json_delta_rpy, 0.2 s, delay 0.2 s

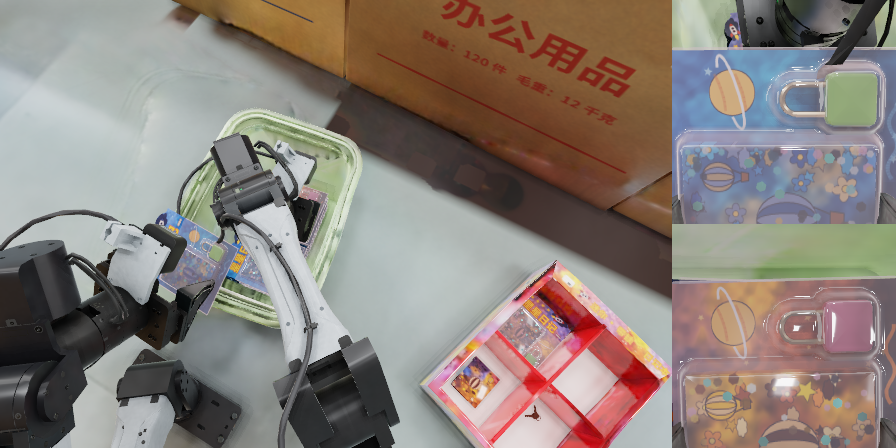R 348 194 85, 38 3 -92, 14 -99 3, 68. L 163 223 245, 70 -6 -71, -2 -100 6, 68. Camera 147 -5 783, 30 16 -94, 48 -87 0

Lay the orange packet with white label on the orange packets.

{"right": {"position": {"x": -0.8, "y": 1.5, "z": 28.2}, "rotation": {"roll": 2.0, "pitch": -1.8, "yaw": -2.1}, "grip": 0.57}, "left": {"grip": 0.57}}
